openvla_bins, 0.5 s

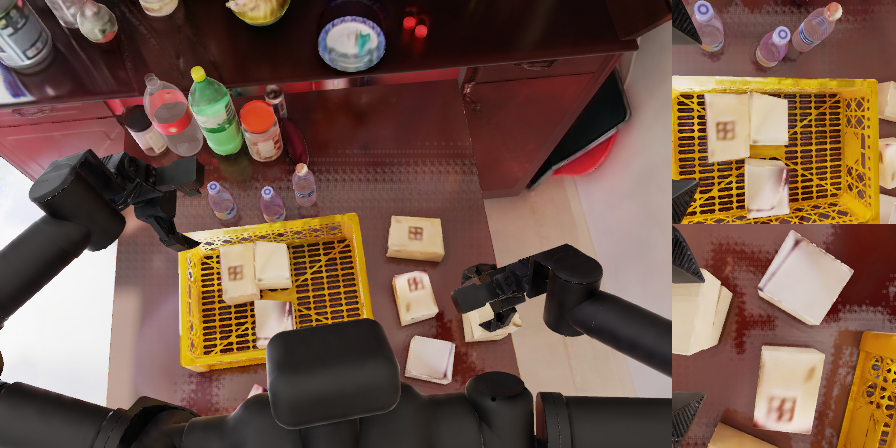R 306 177 1157, -16 35 92, -34 -90 28, 89. L -278 -4 1061, 35 31 88, 9 93 -37, 103. Camera 1313, -2 -37 -93

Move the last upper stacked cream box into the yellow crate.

153 133 126 120 135 144 219 128 128 128 128 128 128 254
